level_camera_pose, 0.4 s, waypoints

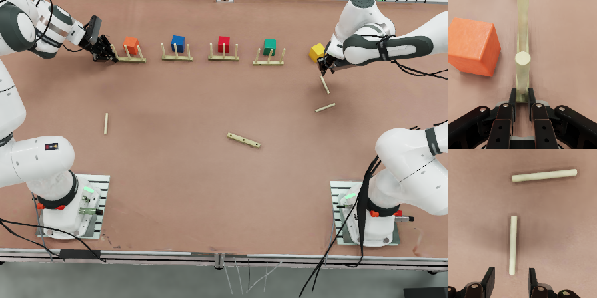R 438 1092 829, -1 100 0, -97 0 -26, 40. L -450 1154 935, 63 78 -3, -3 -1 -100, 17. Camera 1169, 1 91 40, 100 -2 0
R610773457499600500403500474040 L387788484563578497497499400017

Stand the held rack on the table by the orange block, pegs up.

R610776456500600500403500474040 L387788484563578497497499400036
